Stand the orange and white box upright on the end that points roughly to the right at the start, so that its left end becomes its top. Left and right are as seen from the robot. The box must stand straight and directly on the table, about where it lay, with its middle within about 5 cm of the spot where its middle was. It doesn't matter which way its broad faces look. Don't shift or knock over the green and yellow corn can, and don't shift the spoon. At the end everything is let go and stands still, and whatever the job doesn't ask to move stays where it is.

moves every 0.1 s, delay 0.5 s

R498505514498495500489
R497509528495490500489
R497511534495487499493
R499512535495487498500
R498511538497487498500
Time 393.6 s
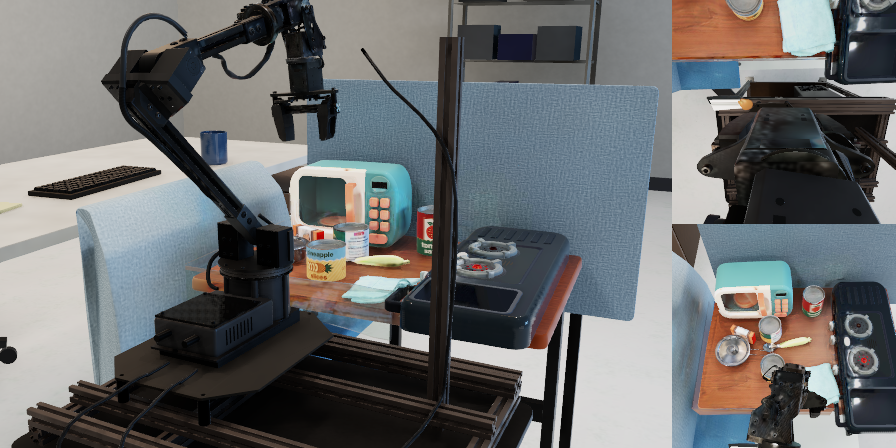C515 R491536497510600501412508546051

R498512538496487499500
R498513538496487499500
R498513539496487498500
R498514540496487498500
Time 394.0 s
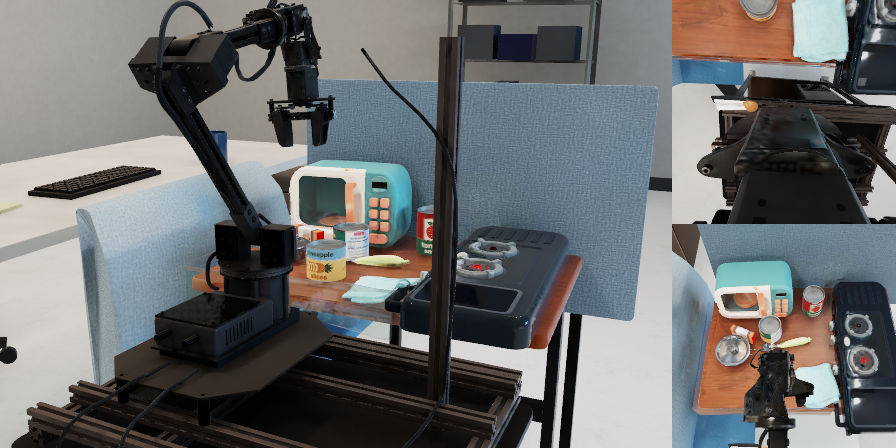C515 R489540506508600495407509536040

R499509526498491498500
R499509526498491498500
R498511533498488498500
R497516540497486499500
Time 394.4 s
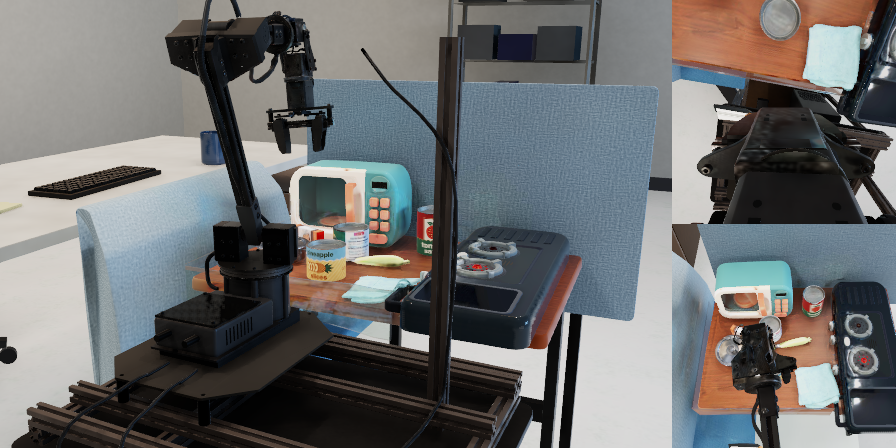C515 R488544519509599491403511522040

R498512526497491499500
R499511525498491498500
R498513533498489498500
R497517539497487499500
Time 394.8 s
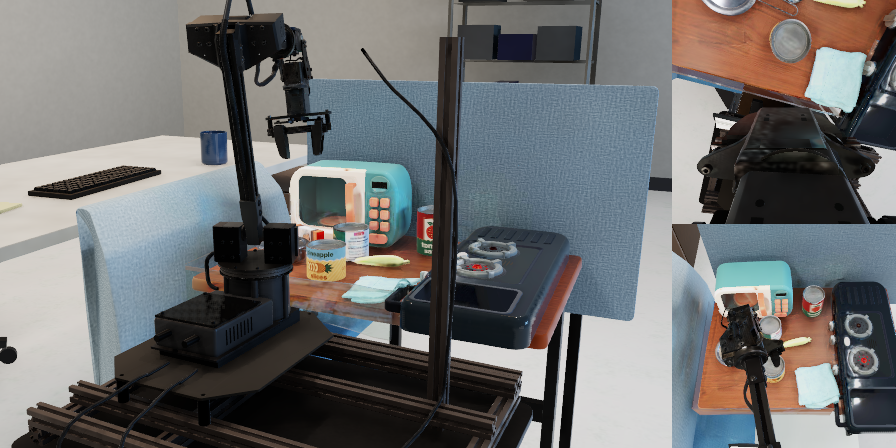C515 R487548530511599488401512511040

R497519539496486499500
R498520538496486498500
R497519536496487498500
R496521534495487499500
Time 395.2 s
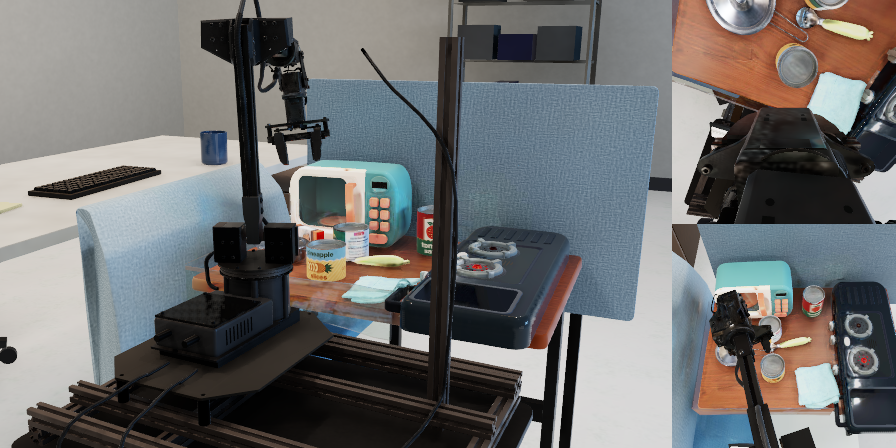C515 R487552540512598485401512499040

R497522533495487499500
R497521528494488498500
R497522527494487498500
R497524527492485498500
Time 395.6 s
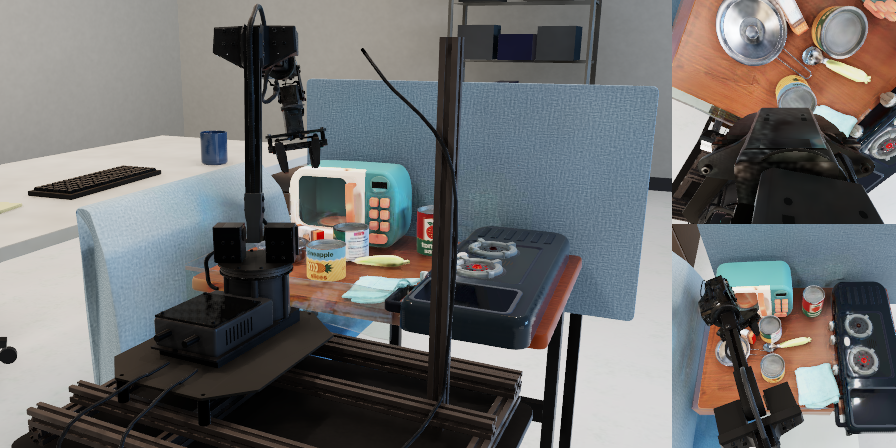C515 R486558554515597483402512483040

R497521520492489498500
R497522514492490498500
R498520511492489499500
R498519510493490499500
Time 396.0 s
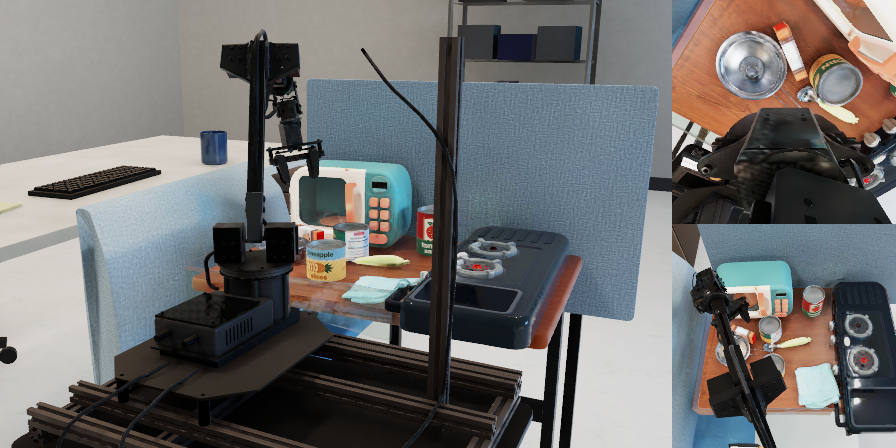C515 R485565567518597484406512467040

R498515506494492498500
R499513502494493498500
R499511501494493499500
R499510500494494499500
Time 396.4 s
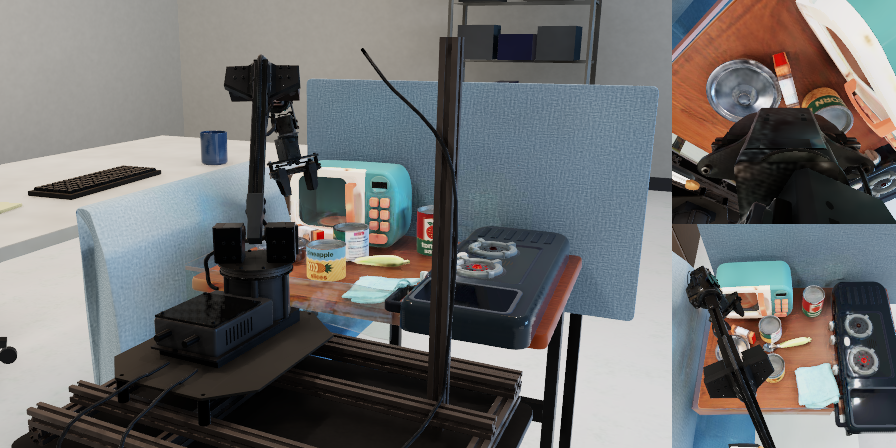C515 R485573575522596481412511453040

R500509499495494498500
R500509498495495498500
R499508499495495499500
R499509500496494499500
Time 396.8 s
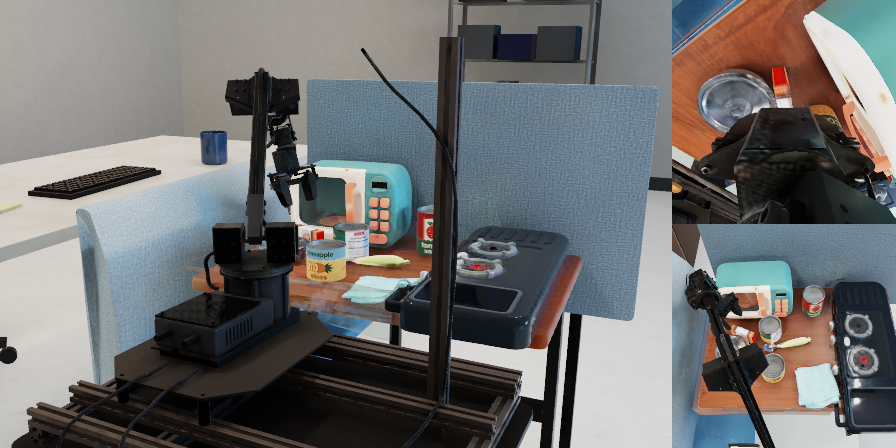C515 R485578577524595480417509445040

R499507500496495499500
R499504500497497499500
R500502499498498499500
R500501499498498499500
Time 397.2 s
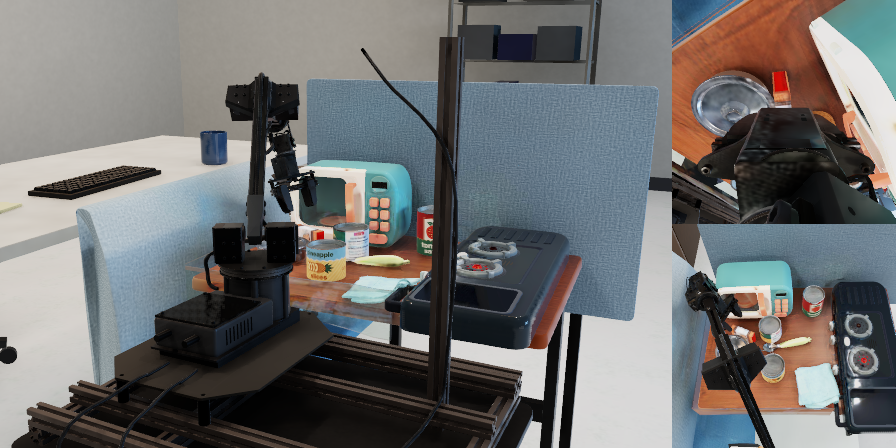C515 R485581578525594478419507441040

R500502498498498498500
R499500499498498498500
hold
hold
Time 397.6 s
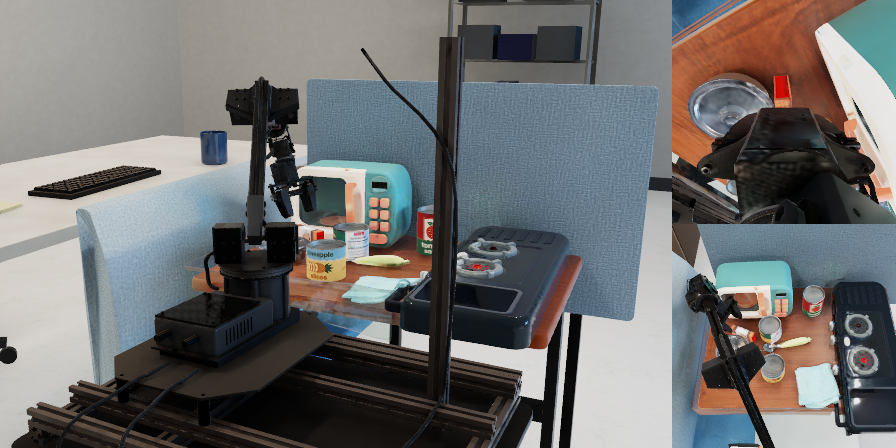C515 R485582578525594477421506439040

hold
hold
hold
hold
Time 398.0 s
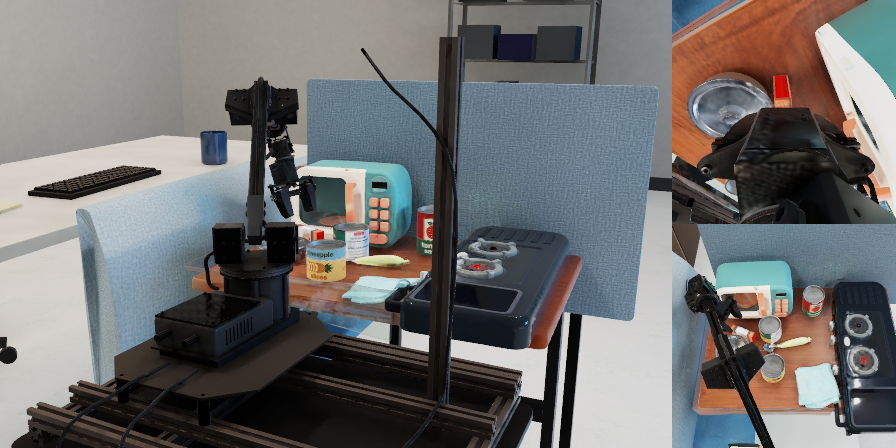C515 R484583578527594477422507438040

R500506500
R500512499
R500514499
R501512501
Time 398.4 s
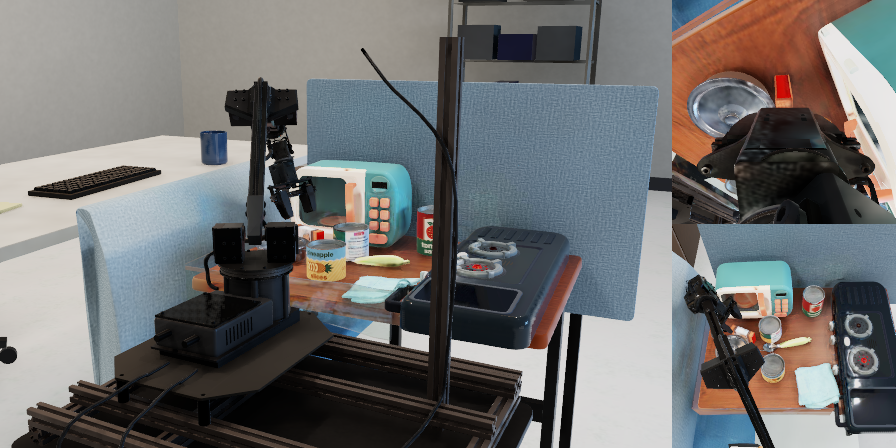C515 R484583578527593476422507438040

R500511503
R500511504504499501500
R500511504504499501500
R501510505504500500500
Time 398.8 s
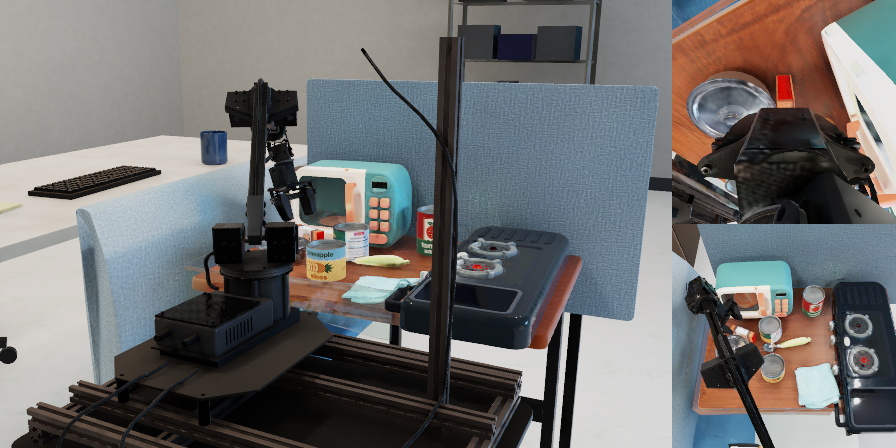C515 R484585576527592473422505437040

R500508506505500500500
R500507506505500500500
R501504505504500500500
R500503506504500501500
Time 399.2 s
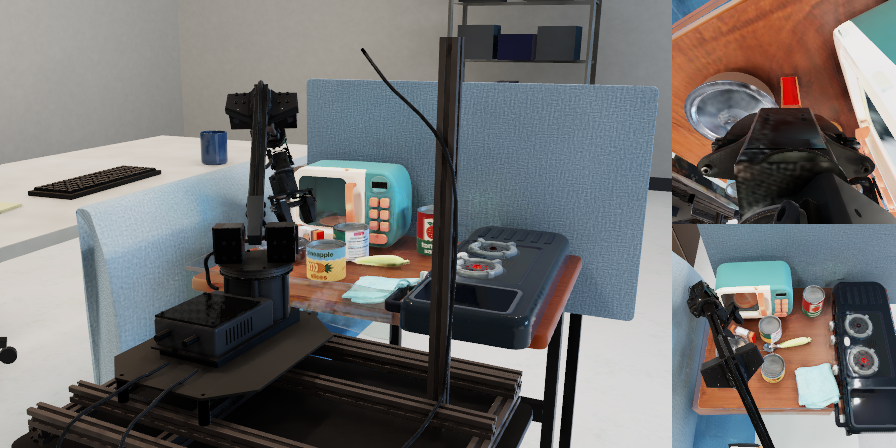C515 R485588575527592471422503437040

R500503506504500500500
R500503506504500500500
R500502505504500501500
R500502504504500501500
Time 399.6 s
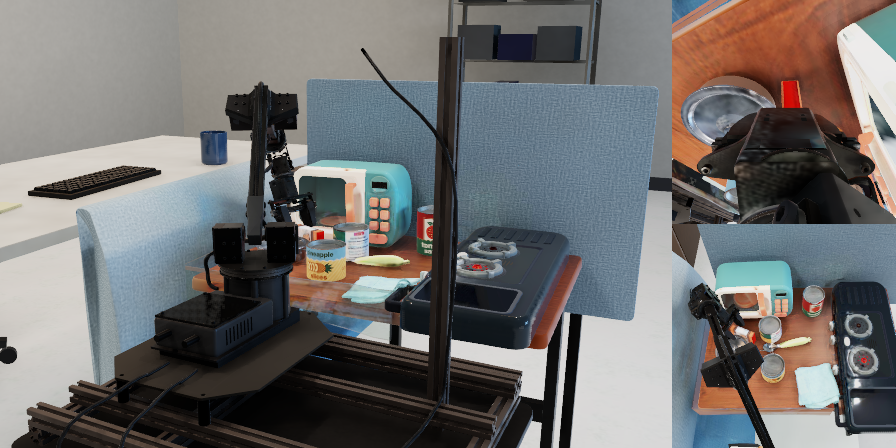C515 R485589575527592471422504437040

R500500503
hold
hold
hold
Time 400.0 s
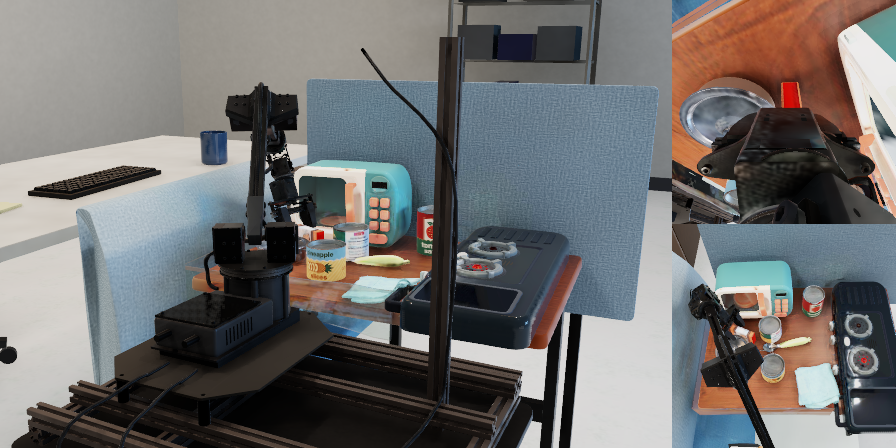C515 R485590576527592473423504437040

hold
hold
R500500500500500500494
R501500500500500500494
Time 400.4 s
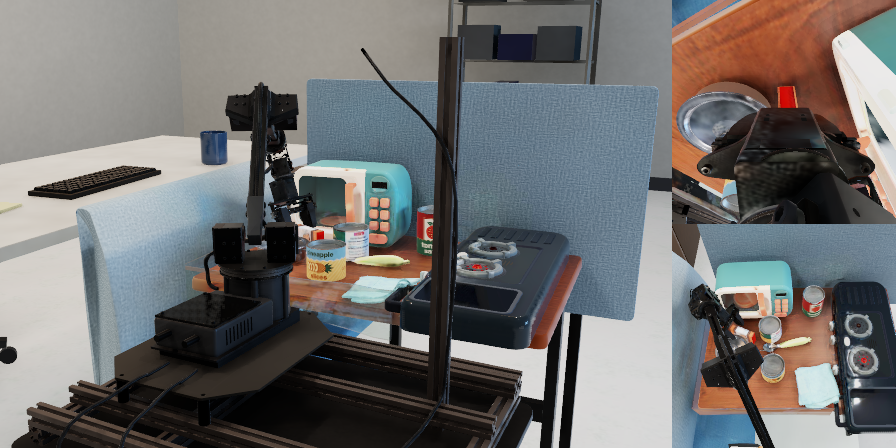C515 R485590577527593475423505437040

R500500500499500500489
R500500500499500500489
R500500499500500500489
R501500499499500500489
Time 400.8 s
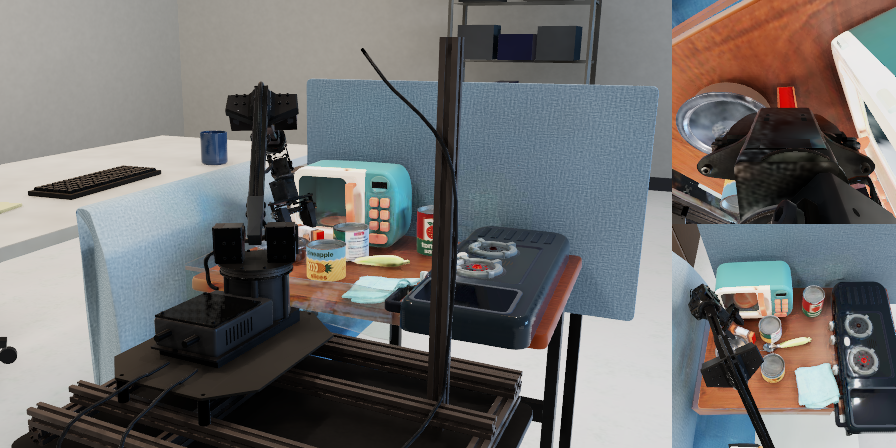C515 R485590577527593475423506437038

R500500500500500500489
R500500500500500500489
R500500499499500500491
R500499500500500500494
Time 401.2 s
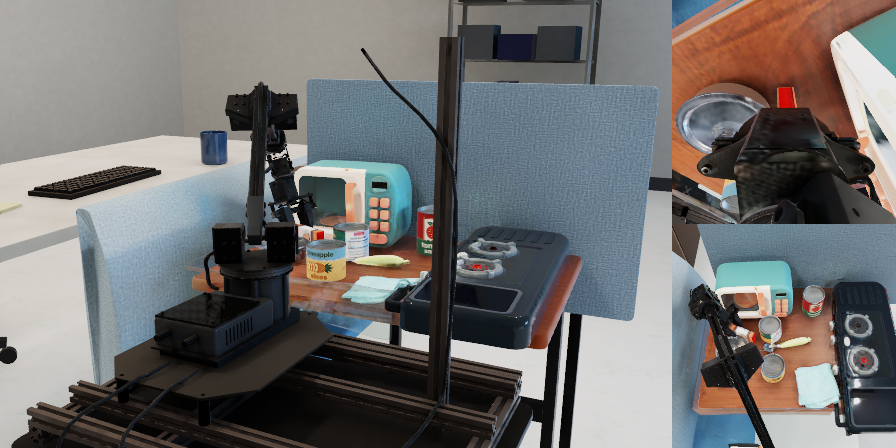C515 R485590577527593475423506437024

R500500499500500500494
R499490500504500504504
R498480500508499507500
R499478501512500512500
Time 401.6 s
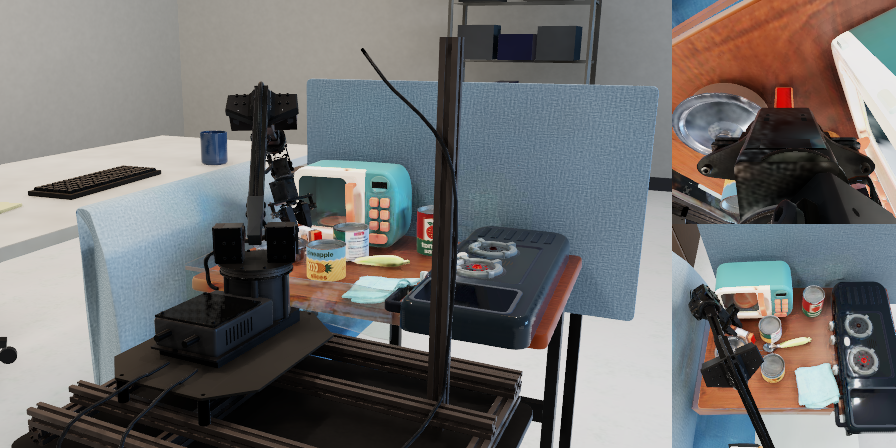C515 R485591577527593475423506437017

R500477502516499514500
R505481502517500514500
R505482500516500514500
R505485501516500515500
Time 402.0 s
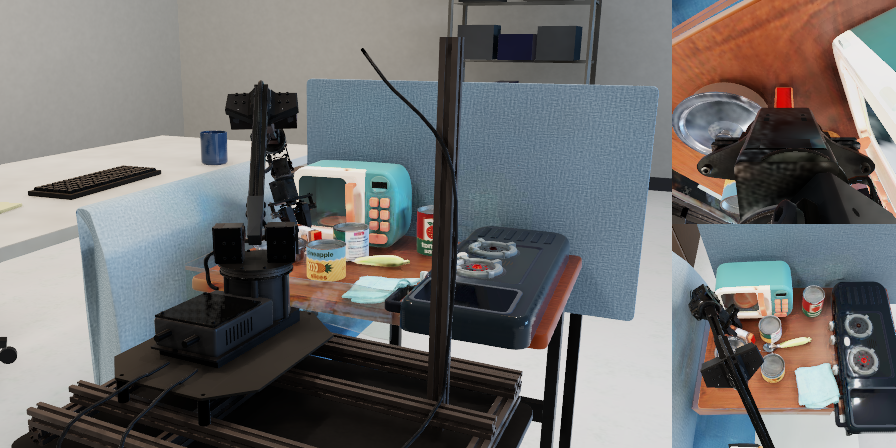C515 R483589576524594478423505436017

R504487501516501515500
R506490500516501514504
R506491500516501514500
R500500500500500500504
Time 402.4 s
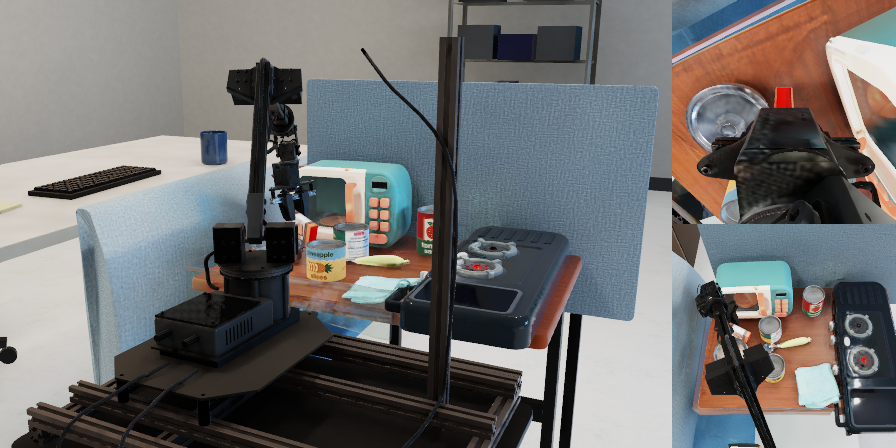C515 R483583577505600499424503436017

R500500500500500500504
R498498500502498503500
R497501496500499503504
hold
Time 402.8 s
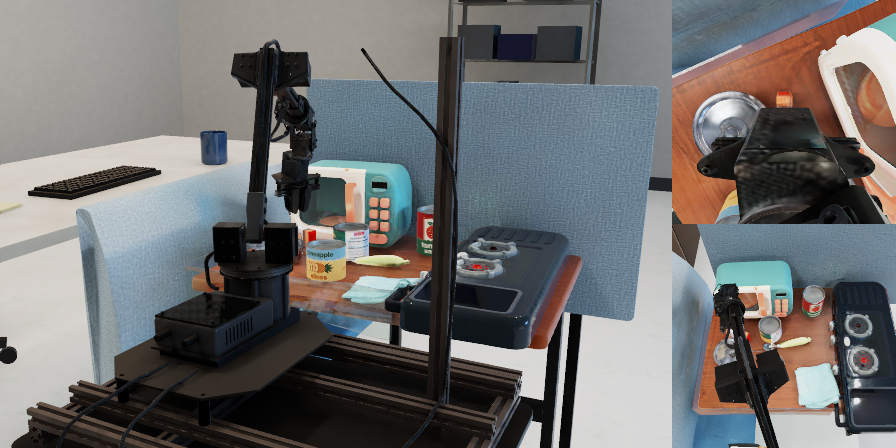C515 R483580577484597520424501435007

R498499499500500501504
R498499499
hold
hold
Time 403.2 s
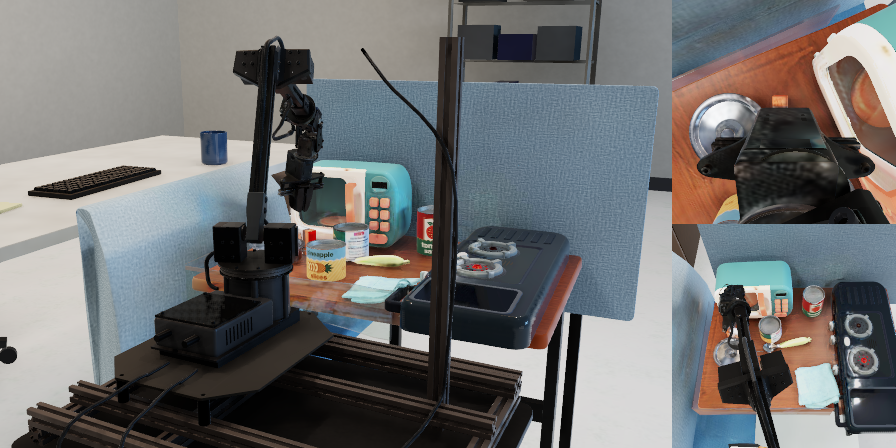C515 R484580577485597521423502436000

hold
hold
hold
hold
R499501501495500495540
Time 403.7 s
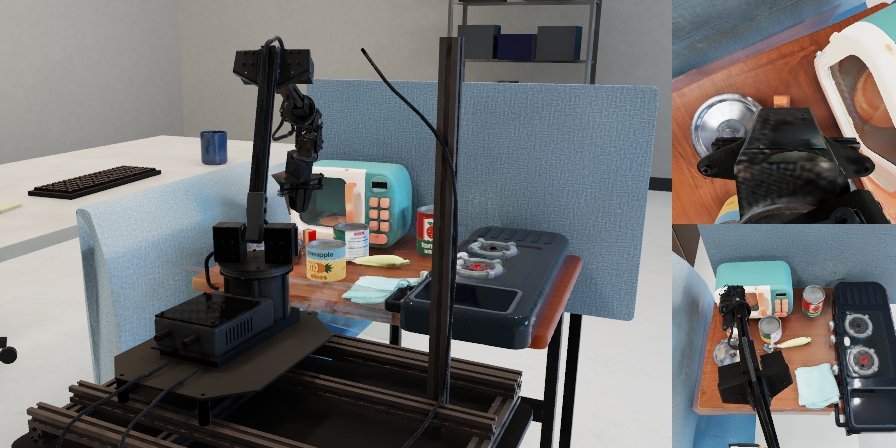C515 R484580577484597521423501436000

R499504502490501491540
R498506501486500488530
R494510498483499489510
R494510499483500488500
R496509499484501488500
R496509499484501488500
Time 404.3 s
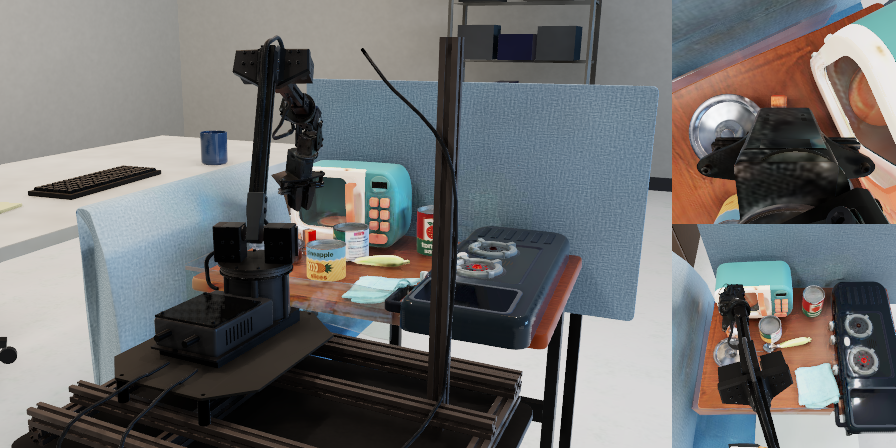C515 R485578579490597520422505438030

R496509498484501488500
R496509499484500488500
R496509498484501487500
R497507498489501491500
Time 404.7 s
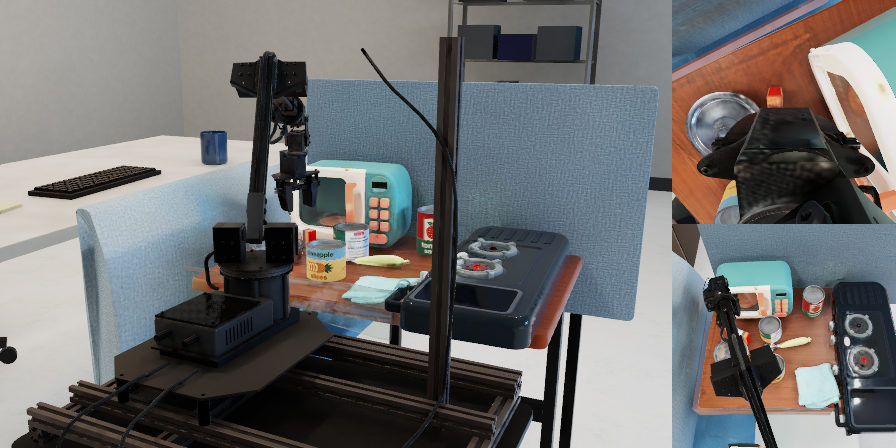C515 R484580580504600501422504438040

R498505498495500496500
R501503496497501498500
R502500496497501498500
R502500497497500498500
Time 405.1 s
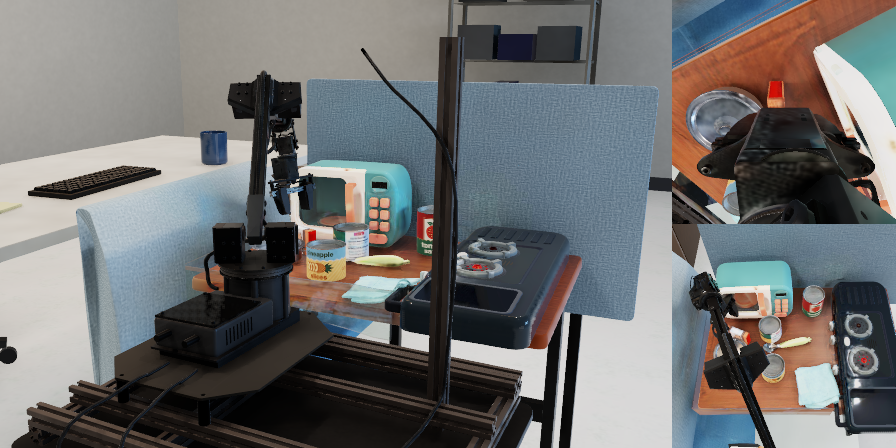C515 R483582580518597482422503438040

R502500496497501498500
R501501496497501498500
R500501498
hold
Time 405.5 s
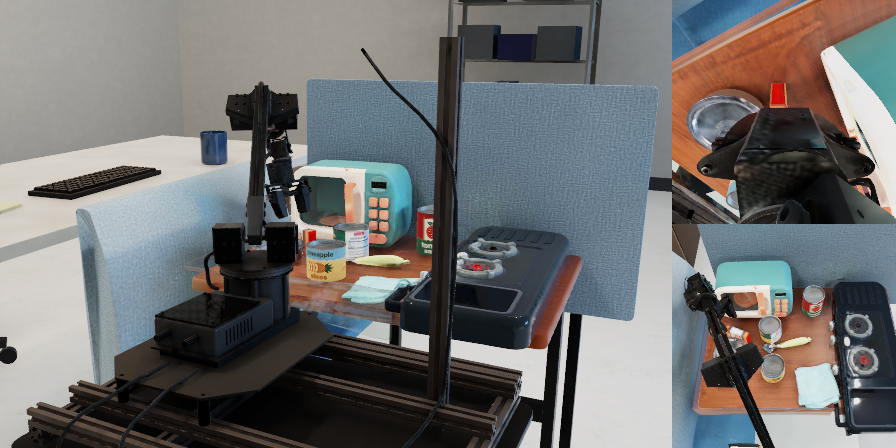C515 R481583581520596480422503437040

hold
hold
hold
R500507500
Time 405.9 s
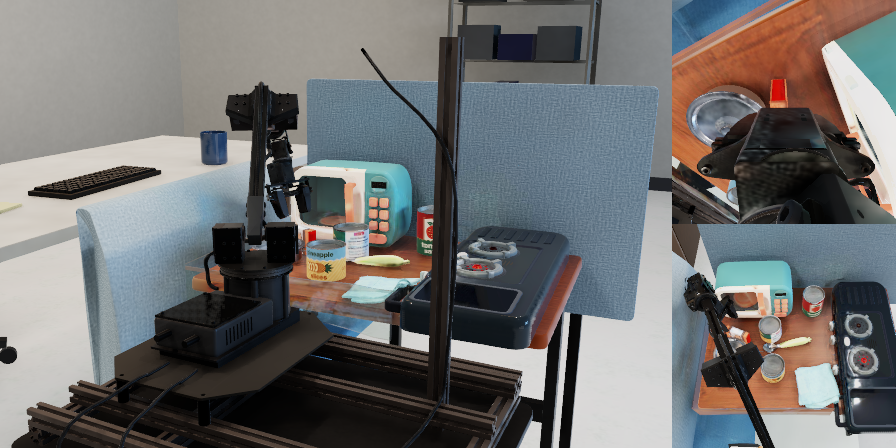C515 R482583580521595478422503438040

R500513499
R500515500
R500514501
R500512503503499501500
R500511505504499501500
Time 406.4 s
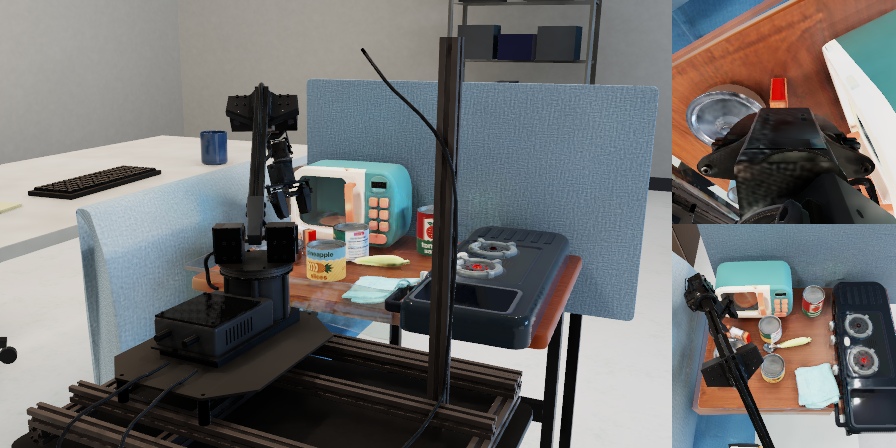C515 R482584580521595477421503438040

R499510506504499501500
R500511506504499501500
R499511506504499501500
R500508505504499500500
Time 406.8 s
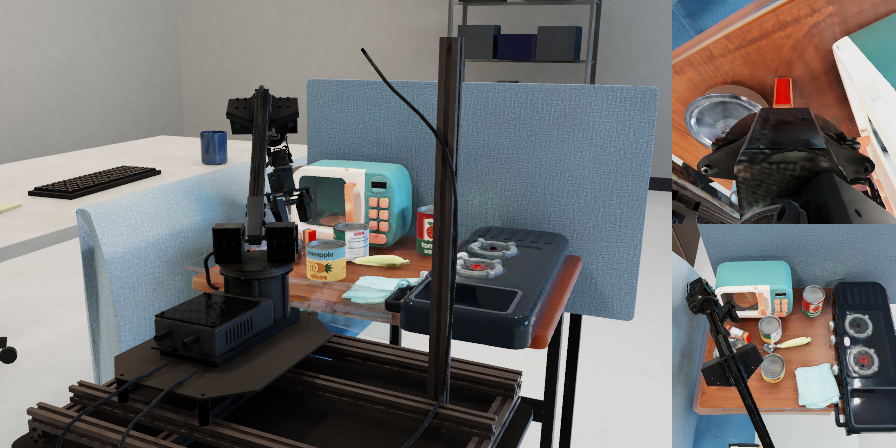C515 R482588578521594473421500439040

R500505505504499501500
R499503506504499501500
R499503506505499500500
R500503506504499501500
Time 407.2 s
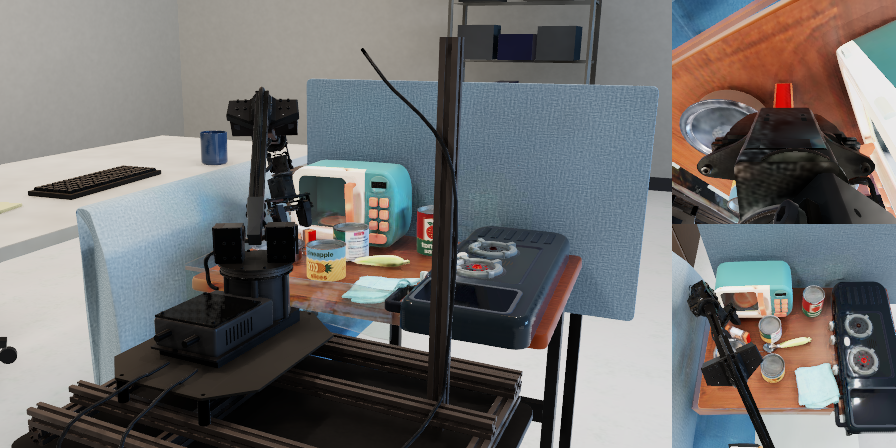C515 R482591578521594473421500439040

R500503506504499501500
R499502503
R500501503
hold
hold
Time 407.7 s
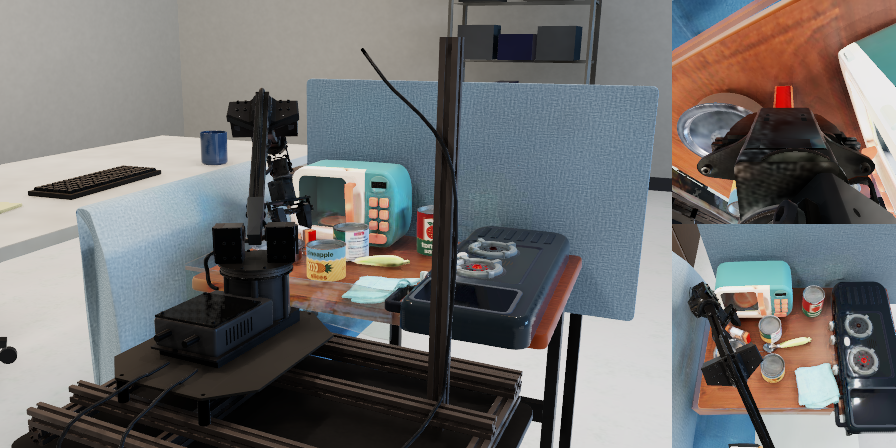C515 R482592579521594474421501439040

hold
R501500501500500500494
R501501501500500500494
R501503501500500500489
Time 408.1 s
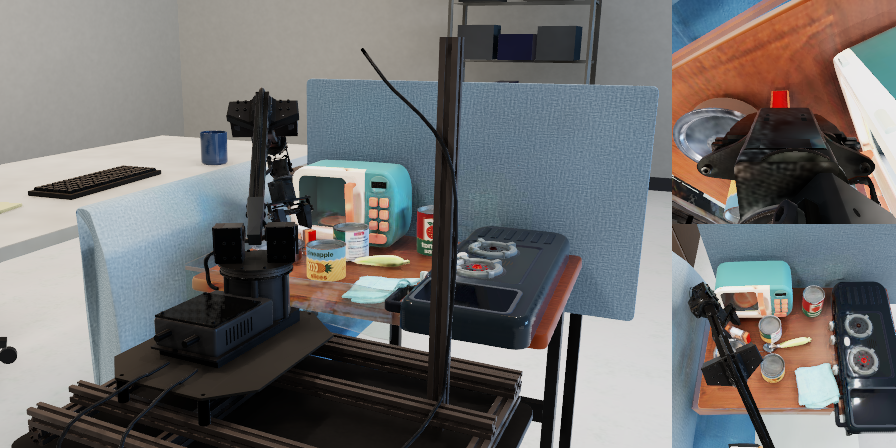C515 R482592579521595476421502438040

R501504501500500500489
R501503501500500500489
R500501501501500500489
R500500501501500500489
R500499501500500500490
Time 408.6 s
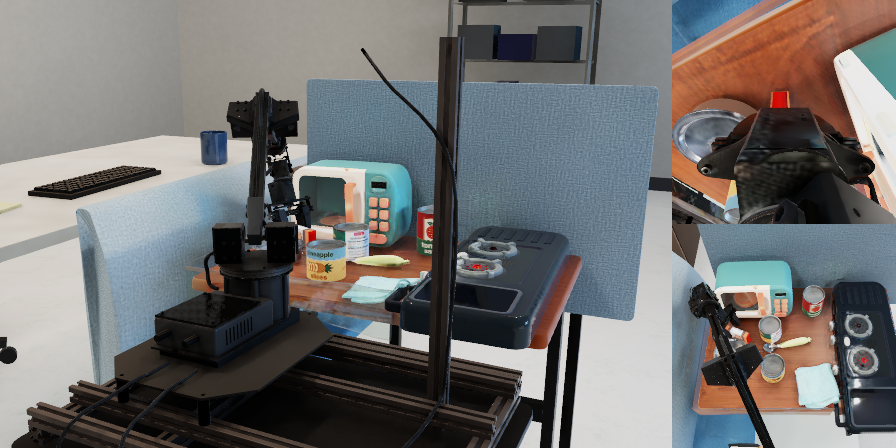C515 R482592579521595476421502438032

R500498500500500500491
R500499500500500500494
R501489500504500504492
R501480500508500507490
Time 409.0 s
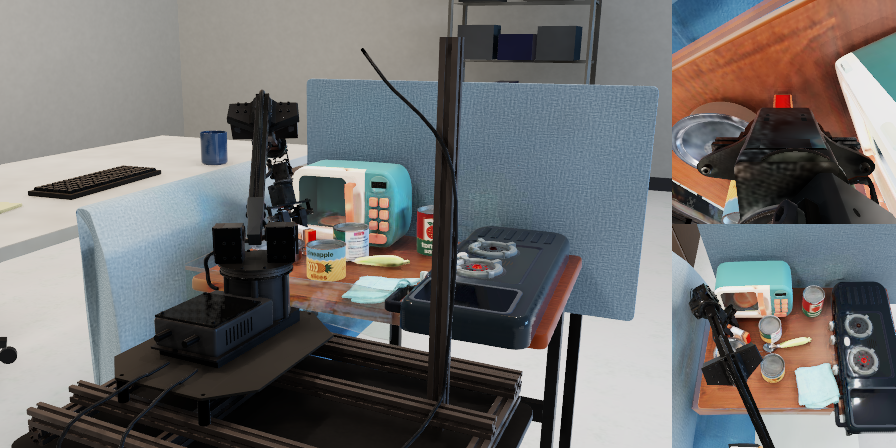C515 R482594579521595476421502438018

R501478501513500511490
R501477502516500514490
R506478501517501515490
R508481500517502514490
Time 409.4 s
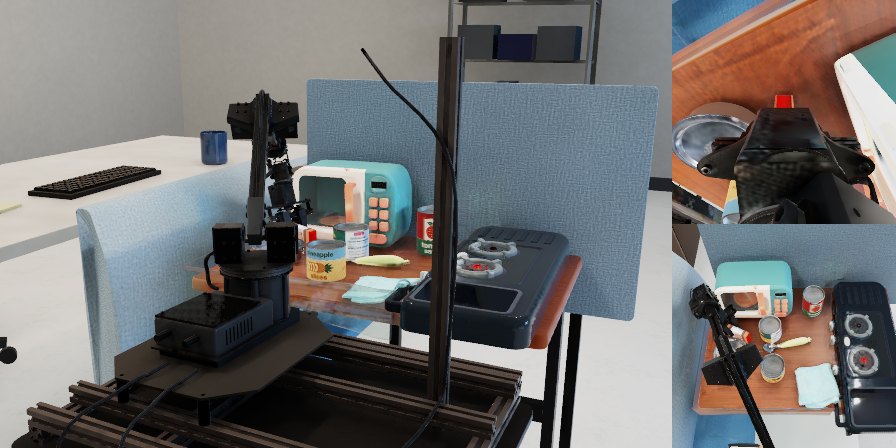C515 R482593579521595477422502438018

R506484500516502514490
R505485500516502514490
R506488500516502514490
R507489500516502514490
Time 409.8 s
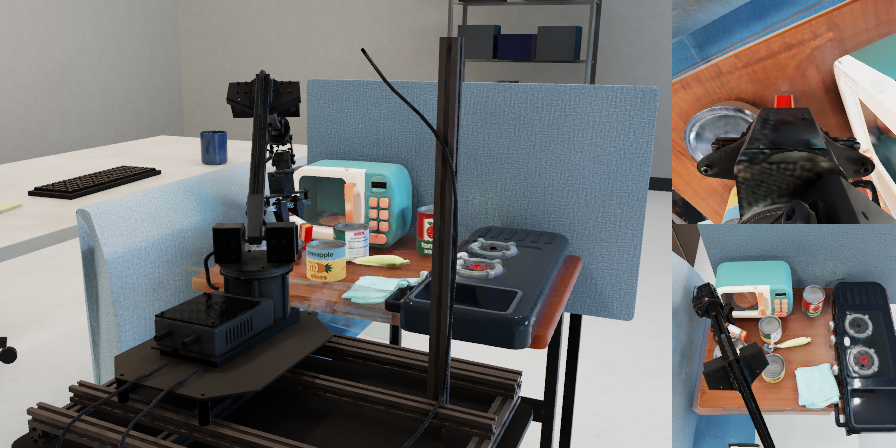C515 R481587580504600496423501436017

R507489500516502514490
R507490499516502514490
R508492499516502514490
R507493499516502513490
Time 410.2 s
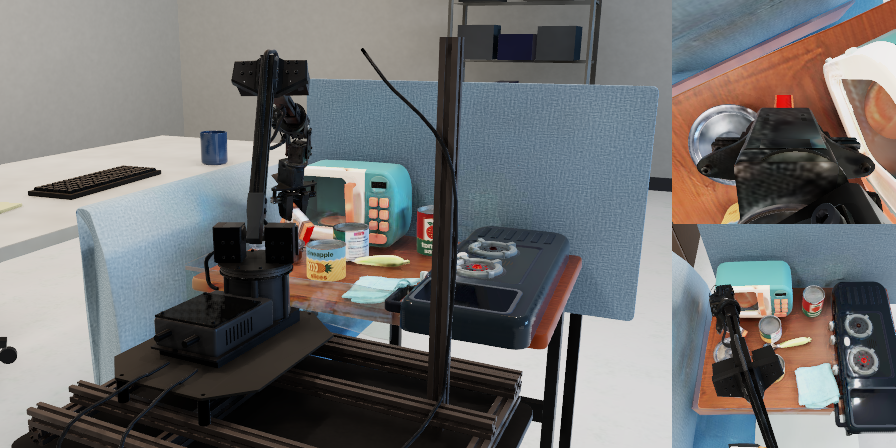C515 R481584579484597518423499436018

R507495499516503513490
R507497499516503514490
R508499499516503514490
R507501498515503514490
